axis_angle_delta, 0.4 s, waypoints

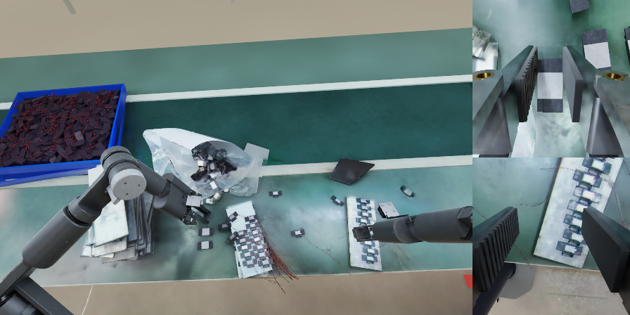R 461 -276 115, 21 3 -98, 17 -98 0, 49. L 519 146 25, -4 -37 -93, -100 9 1, 19. Camera 297 8 753, 50 6 -86, 3 -100 -5

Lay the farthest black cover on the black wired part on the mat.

right position: 0.0 0.0 0.0; gripper: 5.0
left position: -1.2 -3.2 3.2; rotation: 0.09 -0.32 0.94 1.2; gripper: 1.4
